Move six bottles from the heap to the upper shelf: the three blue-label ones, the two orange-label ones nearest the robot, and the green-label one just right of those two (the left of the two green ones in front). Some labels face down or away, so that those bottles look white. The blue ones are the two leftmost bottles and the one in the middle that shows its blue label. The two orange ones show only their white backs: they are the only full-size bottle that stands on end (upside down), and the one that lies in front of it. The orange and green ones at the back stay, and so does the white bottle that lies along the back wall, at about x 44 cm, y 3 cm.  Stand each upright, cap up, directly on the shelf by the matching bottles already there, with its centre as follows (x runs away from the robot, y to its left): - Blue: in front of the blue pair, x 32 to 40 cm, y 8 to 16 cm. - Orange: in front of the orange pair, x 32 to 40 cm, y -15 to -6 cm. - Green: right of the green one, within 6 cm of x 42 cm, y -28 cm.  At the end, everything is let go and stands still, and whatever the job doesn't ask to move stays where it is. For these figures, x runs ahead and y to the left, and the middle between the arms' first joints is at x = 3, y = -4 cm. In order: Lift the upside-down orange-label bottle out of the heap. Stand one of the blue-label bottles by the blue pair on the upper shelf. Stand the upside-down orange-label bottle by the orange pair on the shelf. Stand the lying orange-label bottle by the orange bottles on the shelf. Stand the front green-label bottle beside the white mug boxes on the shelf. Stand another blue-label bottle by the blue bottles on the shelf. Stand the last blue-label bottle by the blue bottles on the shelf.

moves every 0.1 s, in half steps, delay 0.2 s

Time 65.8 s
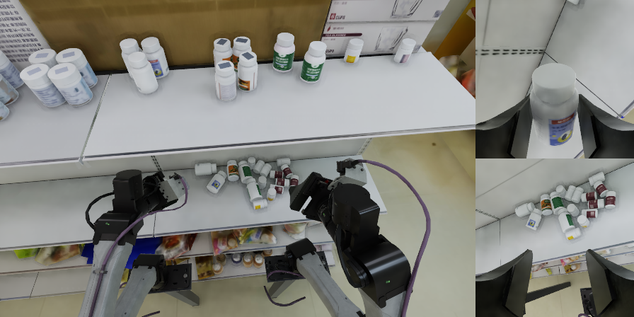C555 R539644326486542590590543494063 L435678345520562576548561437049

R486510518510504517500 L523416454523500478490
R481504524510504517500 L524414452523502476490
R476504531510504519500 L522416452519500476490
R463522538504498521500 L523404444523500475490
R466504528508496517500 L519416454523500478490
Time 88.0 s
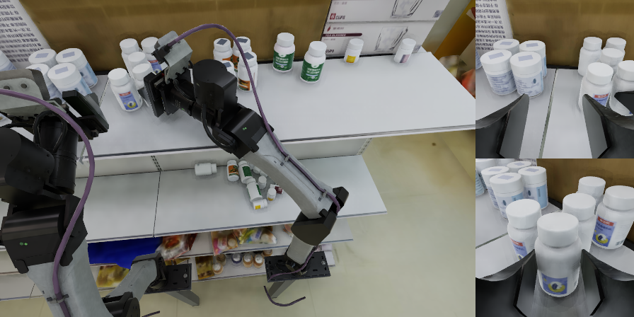C555 R448591367419488558558500581049 L423579345481480596598500519062

R500516498495498493490
R500516496495498493490
R500516496495498493490
R500514496496498496490
R502510496
R504510496
R506508497498498498490
R506510497
R506510497
R509510495496498496515
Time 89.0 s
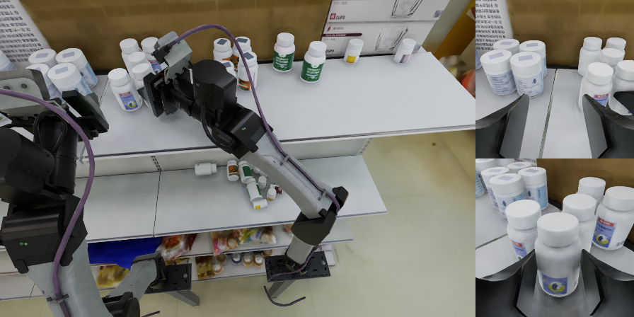C555 R447591367419487558558500581049 L423579345481480596598500519062

R511510493496498496515
R511510493497498494514
R513504493
R515492492
R515490492
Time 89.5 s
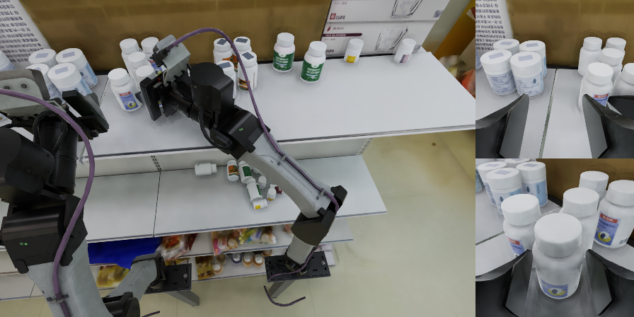C555 R446594368419489558558500581063 L423579345481480596598500519062

R515488492
R515488492
R515488492
R515488492
R515488492
R517492492498498500500
R517496490498498498500
R539486472
R560476455
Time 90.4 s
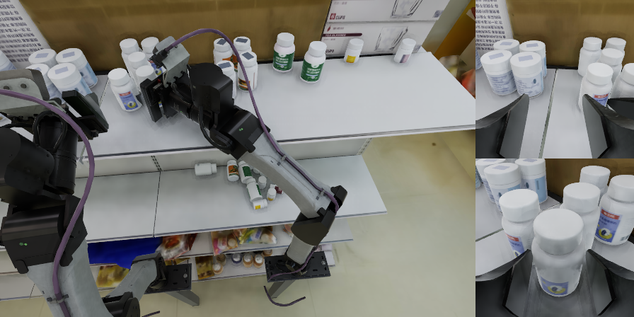C555 R446595368419491558558500581063 L423579345481480596598500519062

R580442435502500504500
R592404422505500507500
R583378427505502509500
R571370430505504509500
R564426449
